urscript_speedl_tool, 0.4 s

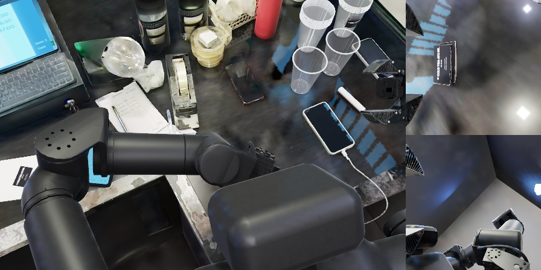R 295 609 410, -89 -37 -27, -1 60 -80, 68. L 152 928 409, 24 87 44, -88 0 48, 75. Camera 981, 0 88 48, 100 0 0

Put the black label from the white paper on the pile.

speedl(in_tool([0.000, 0.000, 0.000, 0.00, 0.00, 0.00]), a=5) # right
rq_move(95) # right
speedl(in_tool([0.026, 0.087, -0.052, -0.02, 0.00, -0.02]), a=5) # left
rq_move(76) # left
